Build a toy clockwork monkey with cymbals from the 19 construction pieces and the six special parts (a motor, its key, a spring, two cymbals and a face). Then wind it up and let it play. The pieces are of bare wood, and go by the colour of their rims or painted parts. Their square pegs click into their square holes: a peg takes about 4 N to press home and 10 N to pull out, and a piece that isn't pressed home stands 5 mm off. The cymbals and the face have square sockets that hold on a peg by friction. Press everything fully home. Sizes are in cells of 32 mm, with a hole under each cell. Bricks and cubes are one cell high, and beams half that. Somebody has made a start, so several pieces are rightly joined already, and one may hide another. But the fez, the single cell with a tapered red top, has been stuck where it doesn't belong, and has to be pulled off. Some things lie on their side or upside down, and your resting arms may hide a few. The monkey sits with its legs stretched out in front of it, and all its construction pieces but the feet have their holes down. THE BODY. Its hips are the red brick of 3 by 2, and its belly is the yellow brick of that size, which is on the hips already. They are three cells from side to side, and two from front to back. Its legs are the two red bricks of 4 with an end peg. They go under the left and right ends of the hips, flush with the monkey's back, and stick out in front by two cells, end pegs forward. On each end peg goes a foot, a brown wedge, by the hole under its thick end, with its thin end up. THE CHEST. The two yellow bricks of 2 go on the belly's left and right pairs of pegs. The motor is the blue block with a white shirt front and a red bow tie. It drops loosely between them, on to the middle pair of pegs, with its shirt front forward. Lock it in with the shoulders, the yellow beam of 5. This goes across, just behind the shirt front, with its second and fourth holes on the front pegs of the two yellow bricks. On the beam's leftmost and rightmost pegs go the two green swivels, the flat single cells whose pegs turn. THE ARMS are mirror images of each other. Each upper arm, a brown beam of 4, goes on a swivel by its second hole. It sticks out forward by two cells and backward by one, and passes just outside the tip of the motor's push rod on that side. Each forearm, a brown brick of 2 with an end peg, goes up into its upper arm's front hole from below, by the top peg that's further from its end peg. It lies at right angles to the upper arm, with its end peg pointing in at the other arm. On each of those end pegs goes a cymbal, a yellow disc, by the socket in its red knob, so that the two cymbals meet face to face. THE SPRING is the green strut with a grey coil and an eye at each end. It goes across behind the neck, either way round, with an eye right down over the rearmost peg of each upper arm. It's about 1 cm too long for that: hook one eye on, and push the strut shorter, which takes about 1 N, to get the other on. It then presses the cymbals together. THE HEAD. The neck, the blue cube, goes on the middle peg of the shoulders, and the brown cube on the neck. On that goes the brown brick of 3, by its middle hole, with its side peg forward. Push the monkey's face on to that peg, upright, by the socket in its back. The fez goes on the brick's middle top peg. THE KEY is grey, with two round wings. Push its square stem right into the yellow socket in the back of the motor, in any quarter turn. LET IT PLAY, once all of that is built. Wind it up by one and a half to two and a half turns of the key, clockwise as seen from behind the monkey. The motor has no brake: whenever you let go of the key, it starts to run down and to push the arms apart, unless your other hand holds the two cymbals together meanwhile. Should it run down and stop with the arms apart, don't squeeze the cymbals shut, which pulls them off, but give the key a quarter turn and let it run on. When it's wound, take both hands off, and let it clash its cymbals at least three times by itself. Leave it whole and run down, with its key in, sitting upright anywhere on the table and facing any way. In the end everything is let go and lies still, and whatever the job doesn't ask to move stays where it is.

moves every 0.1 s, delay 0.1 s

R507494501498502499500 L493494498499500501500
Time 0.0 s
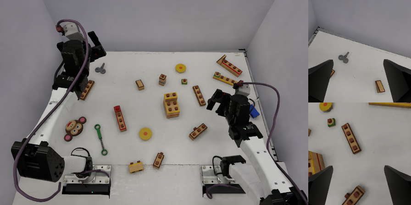C561 R576705364503548588596523484093 L435656401483517597595477520093

R515489501496503497500 L485488495498499503500
R530475501493506495500 L473475487495499505500
R540461502492507493500 L464459481495499508500
R547453497489507492500 L460449471494500510500
R548455489486507491500 L461452462492501511500
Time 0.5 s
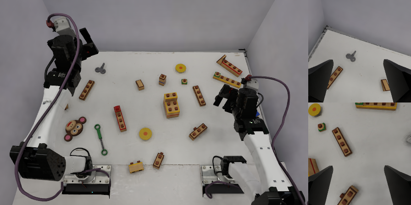C561 R586698365513553584595519474093 L426651399479521595595481525093

R546461478483506492500 L466461452489503511500
R543465471481505494500 L470466445488503510500
R534474468482503496500 L479473448489504509500
R524479471485501497500 L488481455491505507500
R514488475487499499500 L495489464492505505500
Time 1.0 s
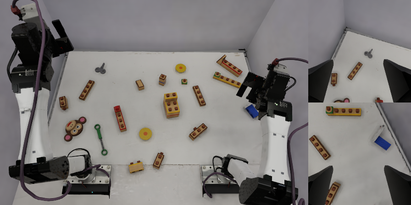C561 R606680359528565571591505458093 L410633383474528592595493529093

R509492480489499500500 L498494472493505504500
R507492485492499500500 L499493478495504504500
R506490488495499499500 L500490481497503504500
R505489490496499499500 L500489483499503504500
R505489491 L500488485500502503500
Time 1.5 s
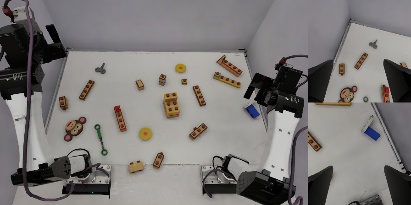C561 R609678354529572563590501457093 L409633376475535590596497528093

R505489493498500499500 L499488485501502503500
R505490493 L499486485501502503500
R505489493498500499500 L499484485502502503500
R505490495 L501484487502502503500
R503491498 L502486490503502503500
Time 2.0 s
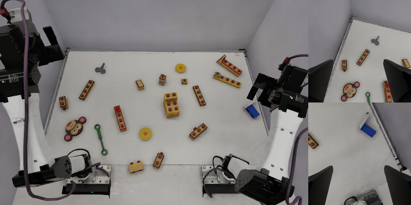C561 R611676351530574560590500456093 L408632372475537590596498528093

R502493499 L502488493502502503500
R501494499 L502489494503502503500
R501493500 L502489494503502503500
R501492500 L502488495503502503500
R502493501 L502489495503502502500
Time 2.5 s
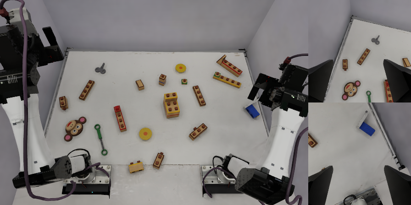C561 R611676351530574560590499456093 L408632371475537590596499527093

R501496500 L501491496503501502500
L500495498
hold
L499501502
L499502503
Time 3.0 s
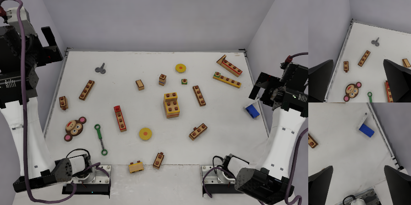C561 R611675351530574561590499457093 L409629370476534591597500526093

L499502503
L499502503
L499502503
L499502503
L499502503
L499502503
L499502503
L499502502
L499503502
L500502501
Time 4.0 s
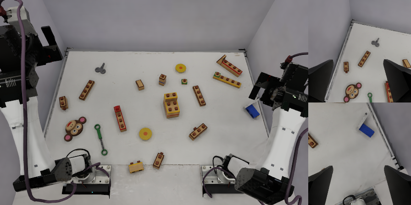C561 R611675351530574561590499457093 L408629371476533591597500526093

hold
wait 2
R496503509499497501500 L505503508499502499500
R491506518498494502500 L510506516499505499500
R485510530497490502500 L518511527498507499500
R479510539497487502500 L525514534498510499500
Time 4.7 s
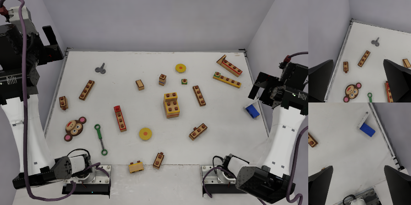C561 R610677353527576559591499459093 L409631373477535591597500525093

R480506539499488501500 L526513533498510499500
R479504540501488500500 L526514532498509499500
R478505540501489500500 L528513531499509499500
R475506540501489501500 L530513530499510500500
R473508539500489501500 L532515530499510500500
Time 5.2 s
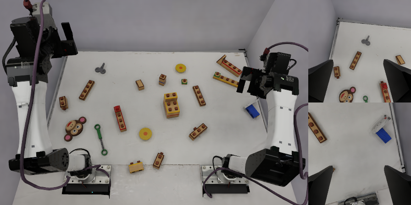C561 R601684367514582556597500477093 L420638387491540591599500510093

R471509538500489501500 L533515529499510500500
R470509535500489501500 L534515527499509500500
R468510534501489501500 L536516526499509500500
R467512532500490501500 L536516524499509500500
R466512531500490501500 L535517523499509500500
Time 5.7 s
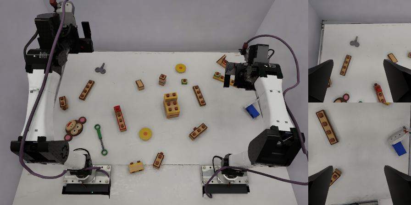C561 R590691378504585552600500492093 L433646397503543590600500497093

R464513530500490501500 L536518521499509500500
R463514528500490501500 L538518520499509500500
R463514525500491501500 L539518518499509500500
R461514523500491501500 L541518516499509500500
R460515522500491501500 L541519515499509500500
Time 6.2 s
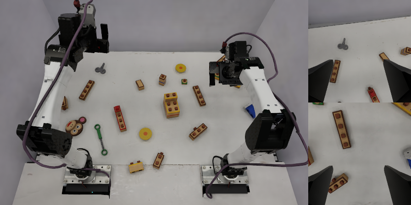C561 R576699386497588548600500507093 L447654405513546588599500485093

R460516521500491501500 L540519513499509500500
R462516518500492501500 L541520512499509500500
R463515516500493501500 L541521510499509500500
R465514514500493501500 L541521509499508500500
R469510513501494501500 L542521507499508500500
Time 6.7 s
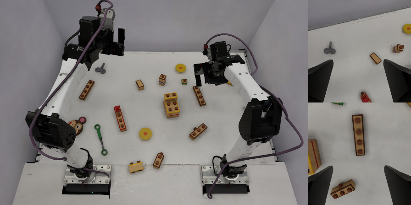C561 R564707390492590543598500518093 L460662409522548585597500475093

R473508511501495501500 L543521506499508500500
R477506509501496501500 L542521504499508500500
R483502508502498501500 L539520503499508500500
R488500506 L534517501499507500500
R492498505 L529514500500505500500
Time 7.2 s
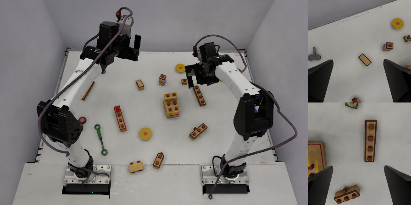C561 R557711392489591541597501525093 L476672411531551580593500464093

R494497504 L524511499500504500500
R495497504 L520508499500504500500
R495497503 L516507500
R495498503 L513507500
R496498503 L513506498500502500500
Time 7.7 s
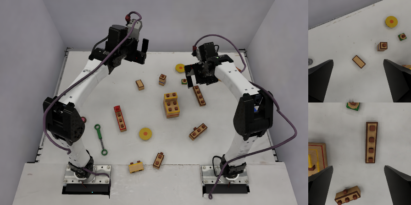C561 R556711393489590542597501524093 L482675411534551579592500460093

R498498502 L513506497499503500500
L513507498
L513507498
L511506498
L509503498
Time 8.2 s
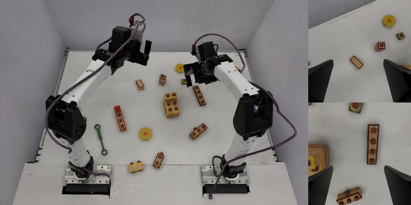C561 R555710393488589543597501524093 L486678411536552578591500458093

L506501498
L504501498
L504501498
L504502498
L503502498
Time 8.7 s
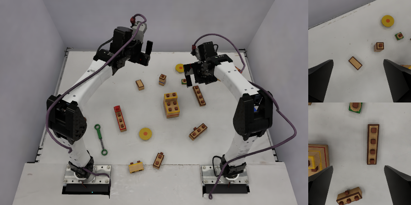C561 R555710393488589543597501524093 L487677411537551578591500457093

L502502499
hold
hold
hold
hold
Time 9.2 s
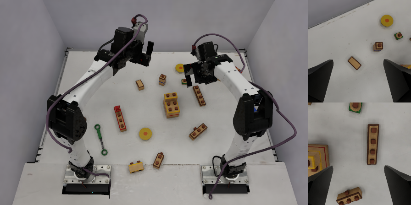C561 R555710393488589543597501524093 L487678411536551578591500458093

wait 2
R512497498500503500500 L494507497
R524494497501505500500 L488513495499499501500
R535490493502508500500 L481521490
R546486489503511500500 L477515487501498501500
R548482483504512500500 L474505487504497499500
R546478481505512500500 L474497488507497498500
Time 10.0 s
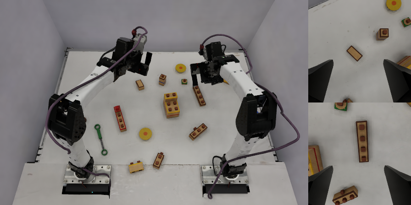C561 R564710393492590544599501516093 L483693406533560573591500459093

R545479479505511499500 L475496488508497497500
R545482477504511499500 L475500487507497498500
R532489480502508499500 L482495493507498498500
R531491478502508499500 L482497493507498498500
R532492475502509499500 L482498491507498499500
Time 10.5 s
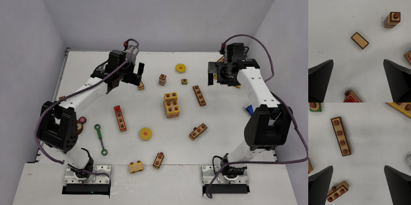C561 R581702388499586550600501500093 L475702399530560574593500462093

R539492469502511499500 L477505485506498499500
R533491475503509499500 L482498490506499499500
R530490474503509499500 L483496493506499499500
R529493471503509498500 L485495494507499499500
R535495466502511498500 L483501489506499500500
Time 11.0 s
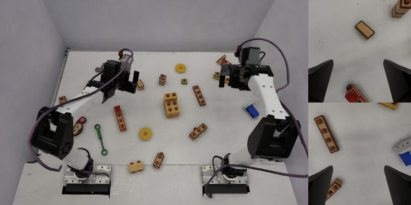C561 R593699381506585553599501487093 L469709393528560575594500465093

R529496472502509499500 L486498491505500500500
R527494472502509498500 L489494495506500500500
R525497468502509498500 L491491498506500499500
R530500460501512498500 L490494496506500500500
R524499467501509498500 L490492497505500500500
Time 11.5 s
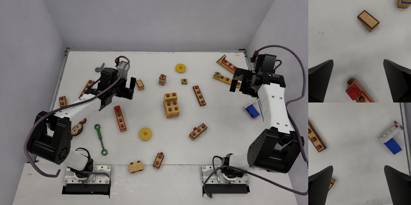C561 R603697372514583554596501473093 L466714388527561575594500466093

R522498467502509498500 L493488501505501500500
R521501465502510498500 L495485504506501500500
R525505457501513498500 L496484504506501500500
R519502466501510497500 L497485504505501500500
R515502469501509497500 L497486503505501500500
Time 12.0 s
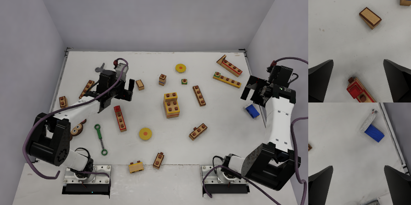C561 R614696360525580554590500457093 L464715387526560575594500467093

R512505471500508498500 L497488503504501500500
R514508468500509498500 L498491502503501500500
R513506470500508498500 L499497501
R509505475500506498500
R507506479499504498500 L502501499
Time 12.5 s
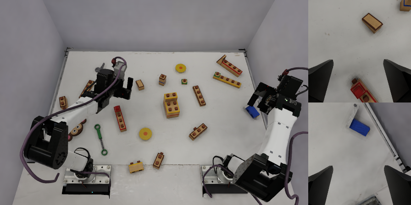C561 R620695351534577553584500446093 L463711388526557578594502467093

R504508482499503499500 L502501499
R503509483498503499500 L502501499
R502508484499503499500
R502507484499503499500
R503507484499503499500
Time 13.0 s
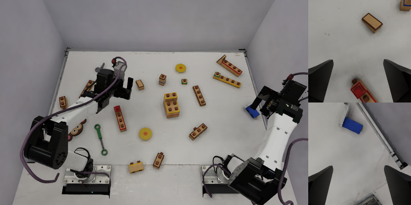C561 R621695347537577552582500442093 L463711388526557578594502467093

R502507486
R501507489
R499508492
R499508493
R498507493
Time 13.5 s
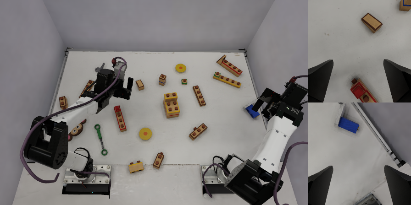C561 R622695345539576552580499440093 L463711388527557578594502467093

R498508493
R499506494
R500503496
hold
hold
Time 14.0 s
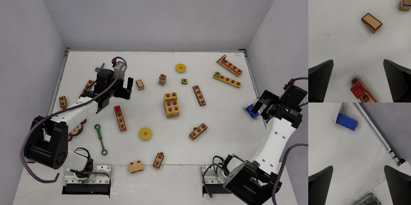C561 R622697343539577550580498440093 L463711388527557578594502467093

hold
hold
L501504497498503503460
L502506494496505505460
L502511488493509509460
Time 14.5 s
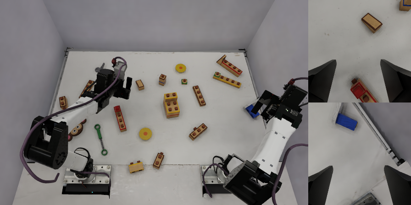C561 R622697343539577550580498441093 L463712388527557578594502466069

L502514483490513514475
L502514479488517516480
L503513478487520518491
L502514475486521518500
L501516471485522518500
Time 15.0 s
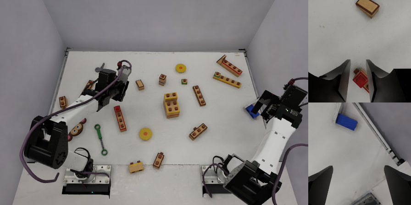C561 R622697343539577550580498441093 L463715382528570566587511451031

L500516468484523517500
L499513467484524517500
L498511467484524516500
L498509465484525515500
L497508463483525514500
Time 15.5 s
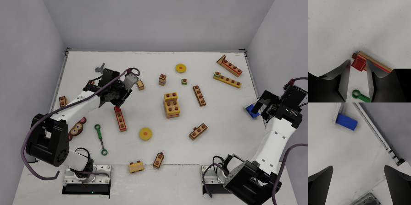C561 R622697343539577550580498441093 L462718373529583547570515431031

L497506462482526513500
L496504461482526512500
L496502460482527512500
L496502467485520509500
L497503468485519507500
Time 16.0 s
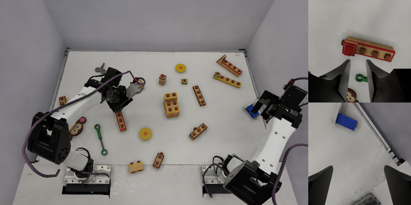C561 R622697343539577550580498441093 L461718363527593526548510413031

L497504470486518506500
L498503474488516505500
L500506480490512504500
L501508486493508502500
L502510490494505502500
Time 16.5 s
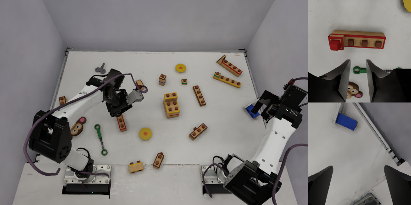C561 R622697343539577550580498441093 L460720357525596515537505407031

L503511491495504501500
L503513492495504501500
L503515492495504501500
L502515492495503501500
L502513491495503501500
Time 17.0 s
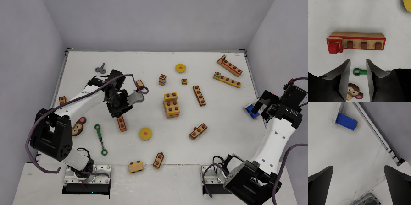C561 R622697343539577550580498441093 L460722357525596514536504407031

L501510491496503501500
L501508491496503501500
L501507490496503501500
L501506490496503501500
L501506490495503501500
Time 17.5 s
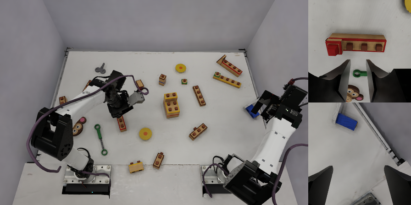C561 R622697343539577550580498441093 L460723357525596514535504407031

L500506491496503501500
L499505493496502501500
L498503494497502501500
L499501495
L499500496
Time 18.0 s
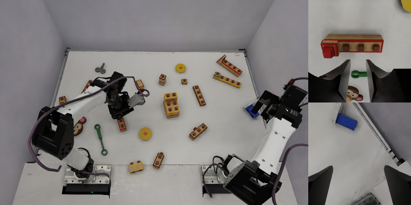C561 R622697343539577550580498441093 L461724356525596510533502406031

L499500498
hold
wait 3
L504506505502499499500
L509513510504500497500
L510520509504500498500
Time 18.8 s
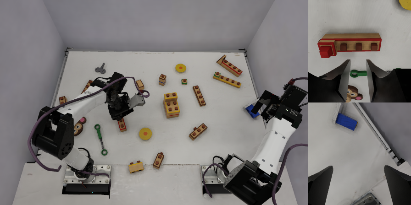C561 R622697343539577550580498441093 L460725355525597509532501405031

L510524509503500498500
L508520508503499498500
L506515508503499498500
L505510506503498499500
L505508505502498499500
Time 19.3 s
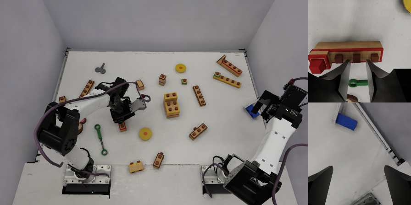C561 R622697343539577550580498441093 L461734355524597508531500405031

L504505505502498499494
L503503505502498499494
L503501505502498499495
L503500505
L503500505
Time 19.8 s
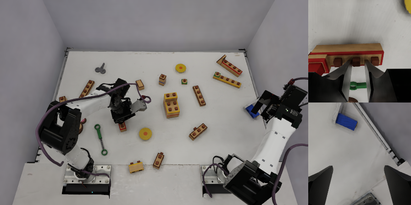C561 R622697343539577550580498441093 L462735355524597508531500405025

L503500505
L502501503
L501501502
L500500501500500500476
L499500500500500500476
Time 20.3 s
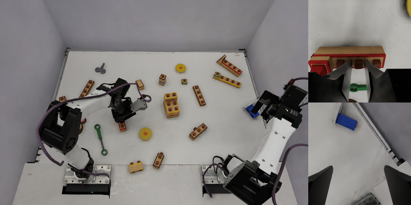C561 R622697343539577550580498441093 L463735356525596509532501405020

L499500500500500500486
L499500500500500500488
L499500500500500500488
L499500500500500500488
L499492500
L499484499
L499472499
L499460499
L500462502
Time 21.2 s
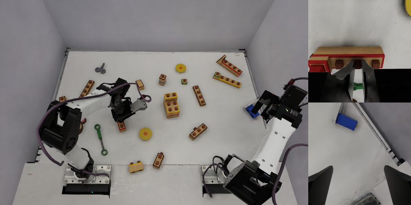C561 R622697343539577550580498441093 L462733355524597507532499405014

L501469503503500499490
L500480500
L499486499
L500486501
L501486503
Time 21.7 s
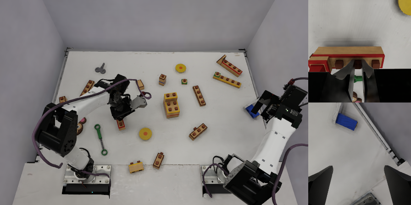C561 R622697343539577550580498441093 L462728354524597507532499405014

L502487504503500499490
L502489505503500499490
L501494503
hold
hold
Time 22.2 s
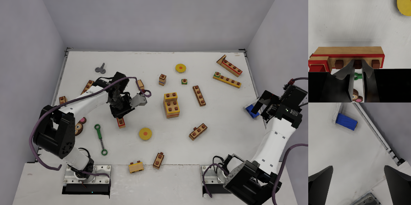C561 R622697343539577550580498441093 L463725356525596510532501405014

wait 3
L502502506503501501490
L504503512507503502490
R496496509499497498461 L509504524513505503490
R491493517499494497461 L514504535519506504490
R485486528498491494473 L515504539522507504490
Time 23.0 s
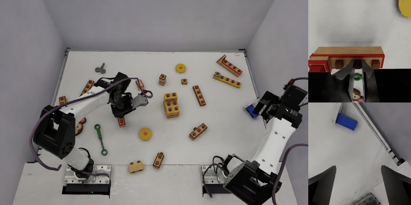C561 R621697344539577551582497442055 L465724359524596516529508405014

R482479537499489492500 L515504540522507505490
R484474538500491491500 L512506536520506505490
R484472536501492491500 L511507534519505506490
R482473534501493491500 L512506532519504505490
R480473534501493491500 L512504531519504505490
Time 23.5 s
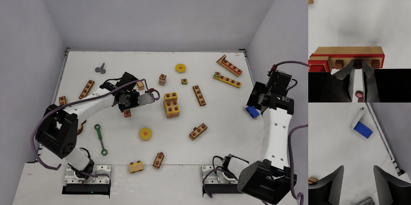C561 R612691357535575556590489459054 L471723370523591536522531408014

R477473532501493491500 L514502531520504505490
R475473530502494491500 L514499531520503505490
R474473528502494491500 L515498531520503505490
R472473527503494491500 L515496530521502504490
R471473525503494492500 L515494529521502503490
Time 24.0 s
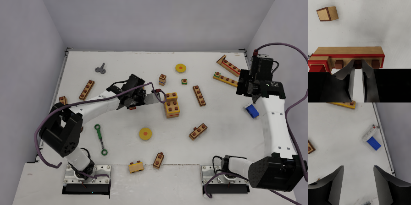C561 R600683369533571562594480473054 L477721378522582552517550415014

R471473524503495492500 L515493527522501503490
R469473522504495492500 L516490526522500503490
R468473521504495493500 L517488525522499502490
R467474518504495493500 L516487524522499502490
R466474517505496493500 L515485522523498501490
